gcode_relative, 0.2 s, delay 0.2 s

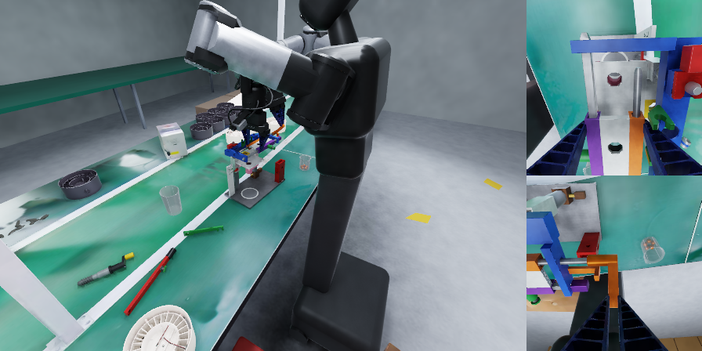R 251 -115 257, -29 4 -95, -15 -99 0, 12. L 278 70 220, 1 9 -100, 99 -14 0, 64. Camera -163 769 644, 41 -72 -56, -87 -50 0

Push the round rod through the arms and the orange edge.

T1 G91 G1 X0.1 Y4.6 Z0.0 A0.0 B0.0 C0.0 S0.0
T2 G91 G1 X0.0 Y0.0 Z0.0 A0.0 B0.0 C0.0 S22.6
